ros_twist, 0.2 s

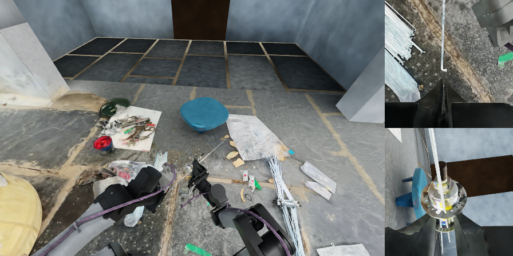R 358 -46 220, 74 67 13, -7 -12 99, 22. L 188 89 210, 41 -36 -84, -65 -76 0, 2. Camera -44 -53 876, 70 2 -71, 3 -100 0

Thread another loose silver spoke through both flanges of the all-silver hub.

right_twist: {linear: {x: 0.002, y: -0.003, z: 0.001}, angular: {x: 0.00, y: 0.00, z: 0.00}}
right_gripper: {position: 0.000}
left_twist: {linear: {x: -0.002, y: 0.002, z: -0.001}, angular: {x: 0.00, y: 0.00, z: 0.00}}
left_gripper: {position: 0.002}
